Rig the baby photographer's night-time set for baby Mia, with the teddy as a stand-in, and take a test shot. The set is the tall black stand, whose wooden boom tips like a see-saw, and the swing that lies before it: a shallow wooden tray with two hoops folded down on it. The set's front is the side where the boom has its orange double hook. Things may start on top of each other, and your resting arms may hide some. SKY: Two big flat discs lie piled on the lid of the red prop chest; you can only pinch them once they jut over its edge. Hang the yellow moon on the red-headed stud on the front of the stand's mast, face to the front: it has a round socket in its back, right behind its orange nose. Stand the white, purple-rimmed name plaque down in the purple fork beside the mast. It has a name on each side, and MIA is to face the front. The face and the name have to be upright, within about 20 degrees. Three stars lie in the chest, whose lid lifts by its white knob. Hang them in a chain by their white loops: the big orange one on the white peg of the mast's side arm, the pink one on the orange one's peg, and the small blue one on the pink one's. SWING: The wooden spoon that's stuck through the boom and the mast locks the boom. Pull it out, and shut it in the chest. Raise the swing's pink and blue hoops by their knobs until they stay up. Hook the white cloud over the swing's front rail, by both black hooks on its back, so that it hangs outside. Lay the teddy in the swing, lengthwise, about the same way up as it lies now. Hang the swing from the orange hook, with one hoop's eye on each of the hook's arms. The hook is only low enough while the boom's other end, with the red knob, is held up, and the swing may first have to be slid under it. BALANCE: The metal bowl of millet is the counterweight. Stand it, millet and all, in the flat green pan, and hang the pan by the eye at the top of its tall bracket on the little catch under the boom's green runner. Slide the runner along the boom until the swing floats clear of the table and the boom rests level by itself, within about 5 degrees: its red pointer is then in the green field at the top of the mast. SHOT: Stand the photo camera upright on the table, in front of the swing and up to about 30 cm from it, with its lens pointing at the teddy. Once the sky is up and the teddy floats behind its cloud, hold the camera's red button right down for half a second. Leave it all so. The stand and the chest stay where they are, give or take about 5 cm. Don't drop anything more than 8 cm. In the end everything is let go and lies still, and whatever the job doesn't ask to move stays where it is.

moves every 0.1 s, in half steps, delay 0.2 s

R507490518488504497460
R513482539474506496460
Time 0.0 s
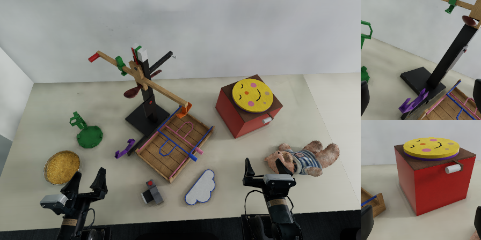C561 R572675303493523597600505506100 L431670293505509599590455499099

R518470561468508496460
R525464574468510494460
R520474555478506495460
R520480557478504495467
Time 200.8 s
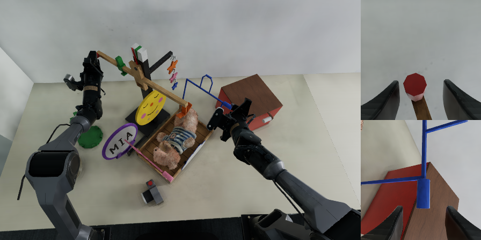C561 R547662347501560580540426554040 L422647397488486598514402488040

L492508501
L492508501
L492504501
L494502500
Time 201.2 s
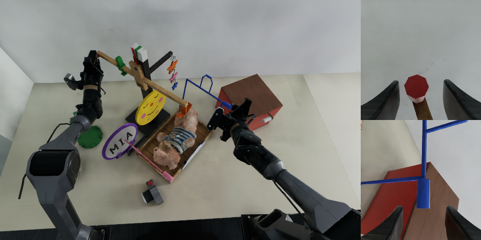C561 R547662347501560580540426554040 L422648398488487598514402488040

hold
hold
hold
hold
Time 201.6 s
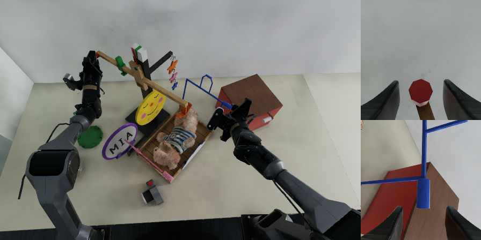C561 R547662347501560580540426554040 L421648398488488598514402490040

L500500500500500500460
L500500500500500500460
L500500500500500500475
L500500500500500500483
L500500500500500500483
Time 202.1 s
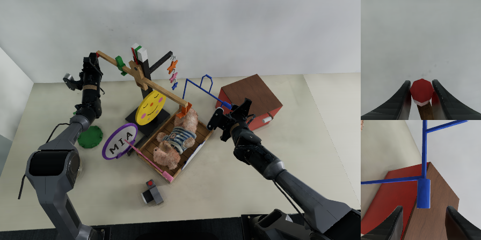C561 R547662347501560580540426555040 L421648398488488598514402490018

L500500500500500500483
L494474504
L489448507
L487426509
L487414509
L492414505
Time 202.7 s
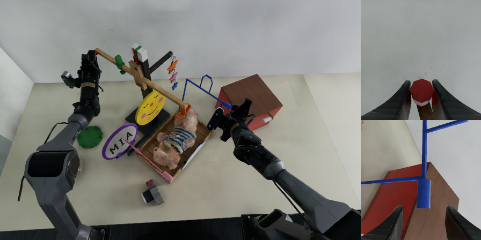C561 R547662347501560580540426555040 L420644399488488599514402490018

L496418502
L500432500
L502442498
L502462498
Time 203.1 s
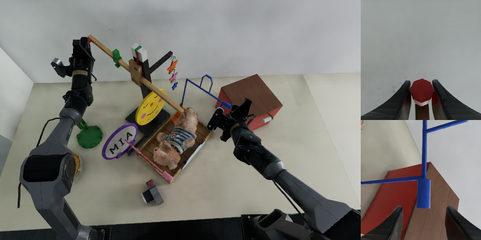C561 R547662347501560580540426555040 L418631400488488599515402490018

L502478498
L502490498
L502494500
L502494500
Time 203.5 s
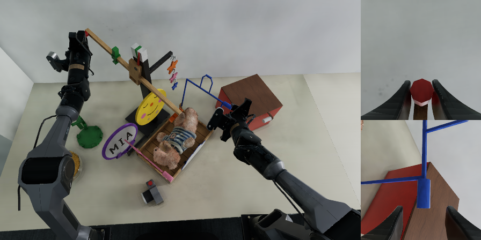C561 R547662347501560580540426555040 L418626400488488599514402490018

L502494498
L502496498
L502496500
L502496500
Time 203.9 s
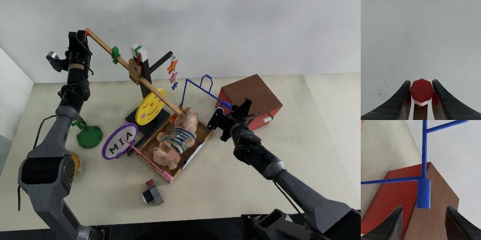C561 R547662347501560580540426555040 L418625400488488599514402490018

hold
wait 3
R501510516
R502520530
R500526536
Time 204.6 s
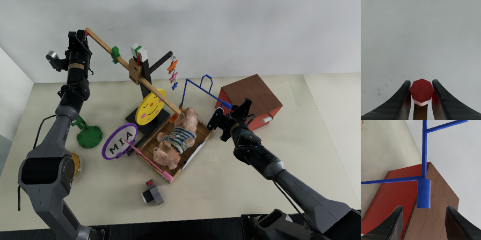C561 R547662347501560580540426554040 L418625400488488599515402490018

R494520530
R490514525
R490510525
R492508526
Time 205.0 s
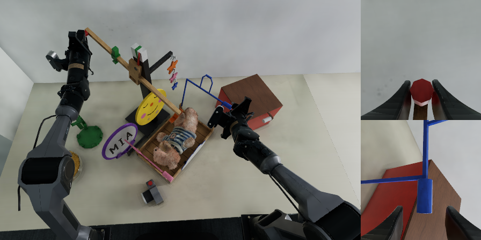C561 R549666351502560580539426555040 L418625400488488599515402490018

R492508526
R492508524
R492508524
R493508522
